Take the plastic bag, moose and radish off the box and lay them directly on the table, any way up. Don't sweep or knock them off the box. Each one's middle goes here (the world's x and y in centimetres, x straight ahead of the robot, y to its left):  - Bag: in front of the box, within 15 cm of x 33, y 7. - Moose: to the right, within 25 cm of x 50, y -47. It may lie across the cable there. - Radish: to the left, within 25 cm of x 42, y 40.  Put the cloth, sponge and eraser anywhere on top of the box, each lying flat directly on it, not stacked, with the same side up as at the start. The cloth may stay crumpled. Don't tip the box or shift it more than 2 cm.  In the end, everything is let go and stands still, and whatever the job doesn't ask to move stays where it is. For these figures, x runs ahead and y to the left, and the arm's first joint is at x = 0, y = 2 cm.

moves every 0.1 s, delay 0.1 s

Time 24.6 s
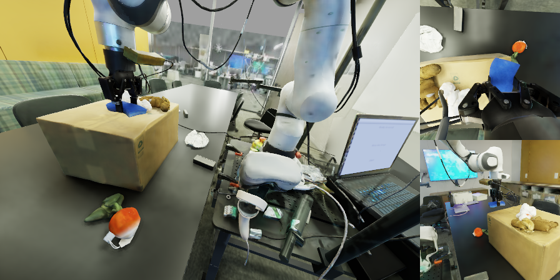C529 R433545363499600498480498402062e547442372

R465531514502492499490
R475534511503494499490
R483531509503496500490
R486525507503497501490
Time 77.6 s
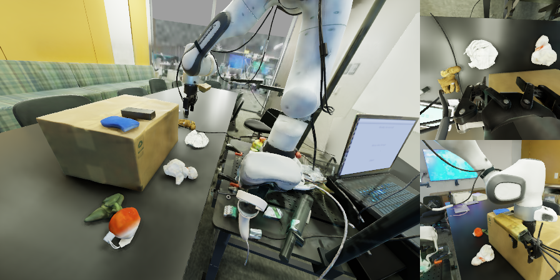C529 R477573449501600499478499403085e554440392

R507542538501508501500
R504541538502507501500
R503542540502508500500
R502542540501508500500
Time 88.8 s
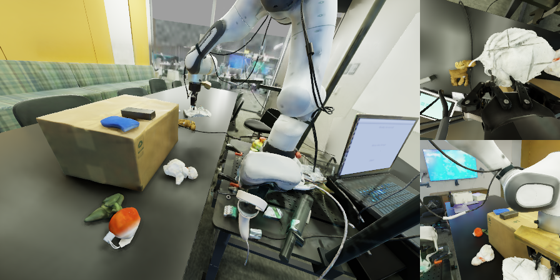C529 R480568472501600500502500400045e553444401

R504431470500470501490
R502434469500470501490
R499436468500470501490
R492437467499470501490
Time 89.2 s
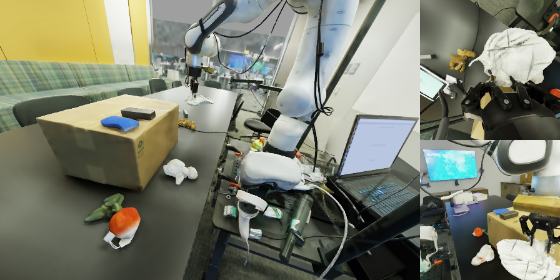C529 R479548464501600501530500405045e561438391

R485438467499470501490
R474444467499470501490
R464449468498470501490
R458463472498472501490
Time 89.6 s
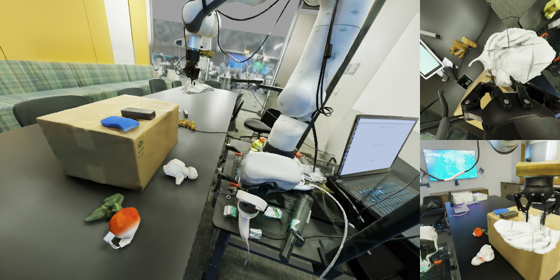C529 R474529456501600501555500417045e565435384

R454474477498474501490
R456485483498477501490
R453495487498478501490
R451502490498478500490
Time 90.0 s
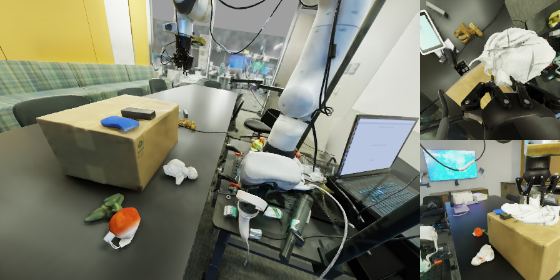C529 R462520448500600502573501431045e562436384

R452505491498478500490
R450510491498478500490
R449513491498477500490
R452514491498478500490
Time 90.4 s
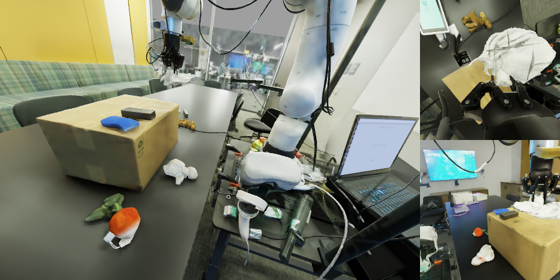C529 R450521445500600501584501446045e555439388

R453519490498479500490
R455524489498479500490
R458525489499480500490
R458528487499485500490
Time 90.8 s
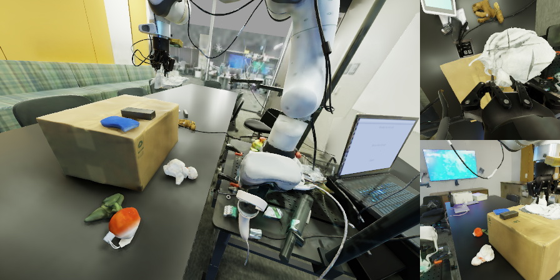C529 R438527443501600501592500462045e546445393

R458530486499490501490
R459531486499493501490
R458532485499495502490
R456533484500497502490
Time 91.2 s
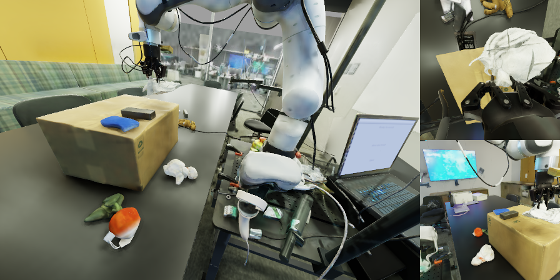C529 R429536439502600500595498470045e538451396

R457532483500498502490
R457530478
R457528473
R459525471500499503490
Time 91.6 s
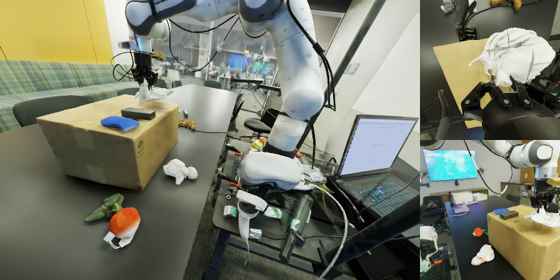C529 R420545434503600500596497471045e530458398

R463518467500499503490
R468513465
R474508469
R479505473
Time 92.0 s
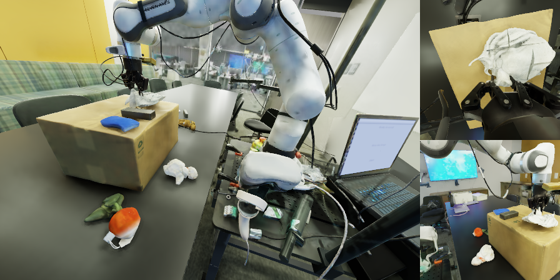C529 R411551426502600500596498471045e525463397

R484503481500499502540
R488502487500499502540
R491502491500498502540
R493502493500498501531
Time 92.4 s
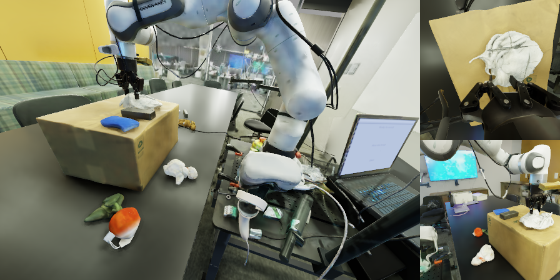C529 R408551421501600500596499471059e523465395

R493503493500498501522
R494503493500498501512
R495493492
R497483492
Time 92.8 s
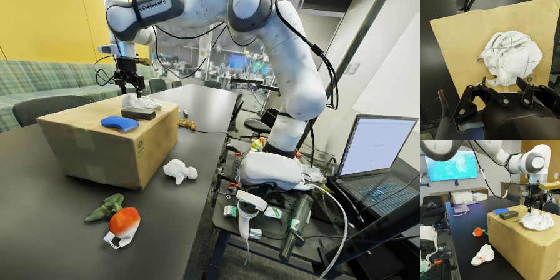C529 R408551421501600500596499471086e523465395

R501461494
R507442495
R513427495
R515419493
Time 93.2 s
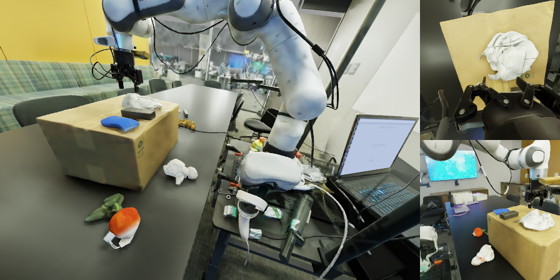C529 R407542420500600501596500471085e523464394

R513440492
R510465492
R507489492497499499500
R505502493497499499500
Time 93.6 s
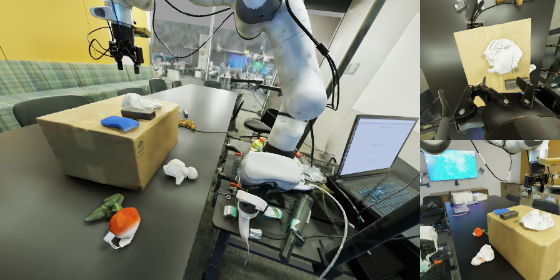C529 R409524420499600503596501471085e526460392

R504504493497499499500
R503503493497499500500
R503502494497499500500
R503501496
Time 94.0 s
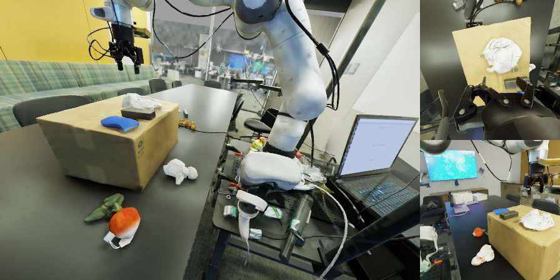C529 R409524419500600501596500471085e526460392

R503500498
R503499500
R503498501
R503498502
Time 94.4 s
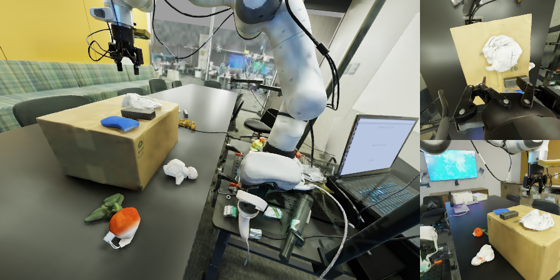C529 R410525418500600500596500472085e526460392

R502497502
R502498501
hold
hold
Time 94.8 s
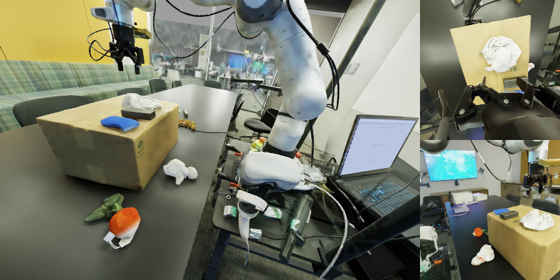C529 R410524419500600500596500472085e527459392

hold
R498501500
R497501501
R498500501
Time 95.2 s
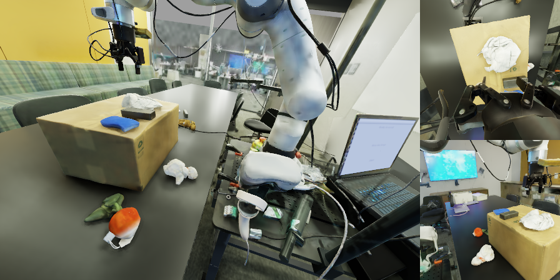C529 R411524418500600500596500472085e527459392

hold
hold
hold
hold
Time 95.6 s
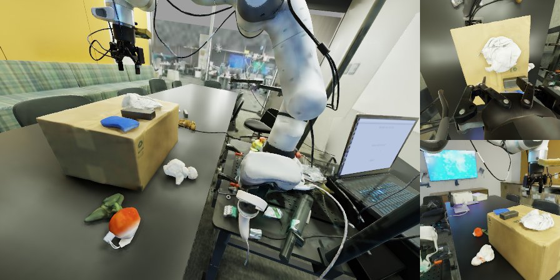C529 R411524419500600500596500472085e527459392

hold
hold
hold
hold
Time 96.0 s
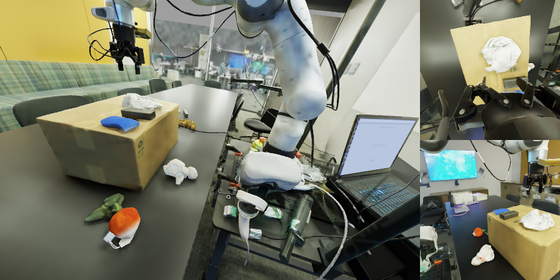C529 R411524419500600500596500472085e527459392

hold
hold
hold
hold
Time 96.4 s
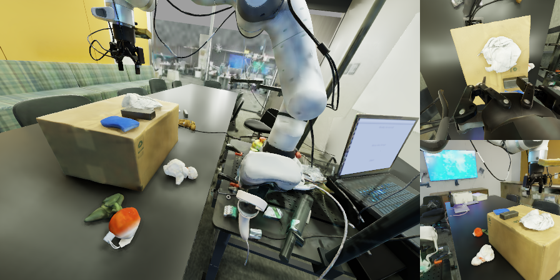C529 R411524419500600500596500472085e527459392

done
